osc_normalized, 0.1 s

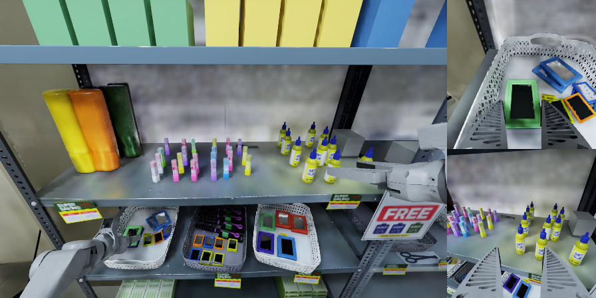R 436 -289 504, 87 27 -42, 29 -96 0, 87. L 596 441 31, 71 6 -70, 9 -100 0, 73. Base. Camera 53 23 749, 89 0 -45, 0 -100 0

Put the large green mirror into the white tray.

[0.000, 0.000, 0.000, 0.000, 0.000, 0.000, -0.43, 0.000, 0.000, 0.000, 0.000, 0.000, 0.000, -0.05, 0.000, 0.000, 0.000]
